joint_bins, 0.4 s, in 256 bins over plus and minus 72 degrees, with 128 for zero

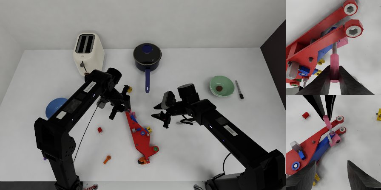R joints 22 90 64 -28 -43 -30, 312 -49 113, 10 80 -59, 93 -29 -24, 42. L joints -23 115 99 -73 30 -91, 329 71 93, -20 -47 -86, 93 -37 -1, 10. Camera 56 -1 805, 44 1 -90, 0 -100 -1

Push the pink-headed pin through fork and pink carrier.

128 128 128 128 128 128 123 128 128 127 128 128 128 0
